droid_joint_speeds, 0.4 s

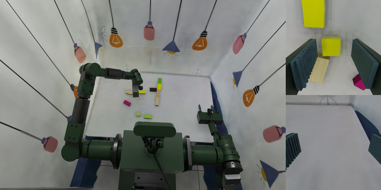R joints 75 -73 -74 -135 22 54 2, 397 -407 57, 93 -1 -37, -1 -100 0, 86. L joints 158 -98 44 79 52 53 18, 497 122 43, 1 0 -100, -99 -11 -1, 44. Camera -145 34 1211, 47 2 -88, 5 -100 0

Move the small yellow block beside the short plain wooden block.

[0.00, 0.00, 0.00, 0.00, 0.00, 0.00, 0.00, 0.00, 0.02, 0.00, 0.01, -0.01, 0.01, -0.01, 0.00, 0.49]
